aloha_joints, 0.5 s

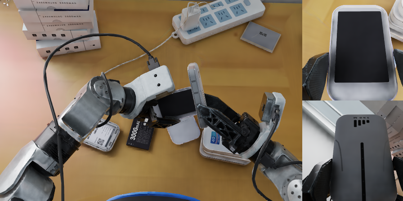R joints -12 -31 8 -1 82 24 42, 302 -69 181, 54 79 30, 64 -14 -76, 63. L joints -54 30 -39 15 -21 40 -47, 347 -14 65, 22 -73 -65, -95 -31 4, 64. Camera 42 8 739, 42 2 -91, 4 -100 0
[-0.940, 0.529, -0.683, 0.259, -0.367, 0.696, -0.814, 0.77, -0.213, -0.534, 0.145, -0.017, 1.439, 0.416, 0.739, 0.76]

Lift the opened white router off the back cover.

[-0.937, 0.486, -0.695, 0.295, -0.348, 0.670, -0.776, 0.59, -0.179, -0.485, 0.142, -0.045, 1.492, 0.409, 0.701, 0.59]
